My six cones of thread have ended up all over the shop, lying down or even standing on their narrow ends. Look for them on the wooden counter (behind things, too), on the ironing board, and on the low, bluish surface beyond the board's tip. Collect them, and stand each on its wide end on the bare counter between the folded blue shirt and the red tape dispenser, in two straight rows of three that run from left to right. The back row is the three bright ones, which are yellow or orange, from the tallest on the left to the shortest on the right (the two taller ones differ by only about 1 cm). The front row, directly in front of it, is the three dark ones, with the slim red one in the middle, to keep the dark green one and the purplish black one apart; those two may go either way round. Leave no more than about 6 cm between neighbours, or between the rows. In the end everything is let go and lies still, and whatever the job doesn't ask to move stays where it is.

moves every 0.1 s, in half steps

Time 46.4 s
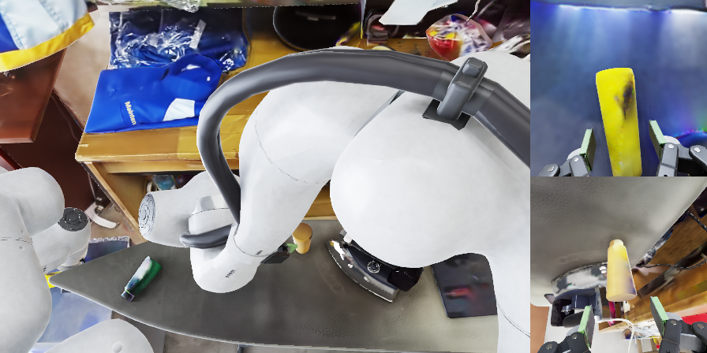C558 R498707343562575522465501594071e531567298 L329792351455589490479500598063e383632320

R532542514500502500500 L500502500500500502460
R536550516 L500500500500500500460
R530542514 L498500500500500500460
R522530511 L500502500500500500460
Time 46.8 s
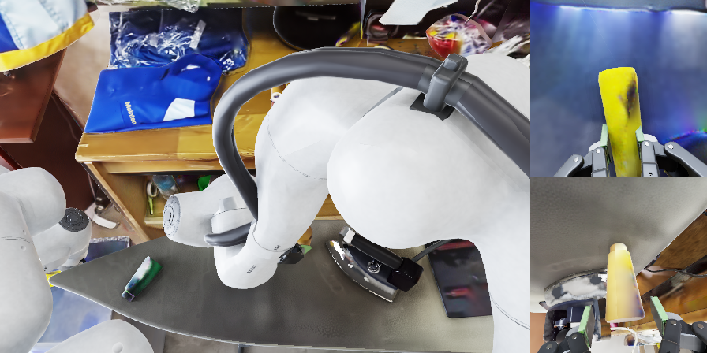C558 R505715346562575521466501594071e531571301 L329792351455589490478500598031e383632320

R511516507 L500496502500500500469
R505512505 L500490502500500500470
R500508504 L502470502500498498470
R499504504 L502454500
